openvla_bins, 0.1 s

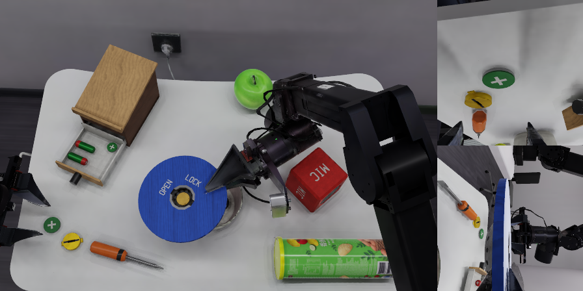R -9 67 787, -85 52 -11, -12 -39 -91, 8. L -309 126 832, 49 38 79, 11 -92 38, 45. Camera 865, 2 -43 -90

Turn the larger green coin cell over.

128 128 128 128 128 128 0 128 127 127 129 118 138 135
